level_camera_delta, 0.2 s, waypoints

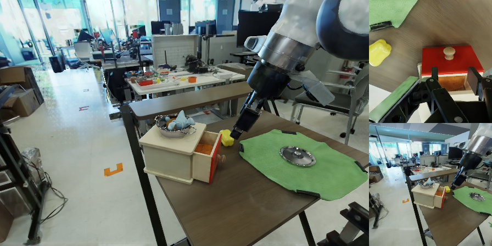R 126 225 388, -33 94 13, -42 -2 -91, 45. Camera 369, -1 46 89, 100 3 0

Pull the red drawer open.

R501511492504496505499
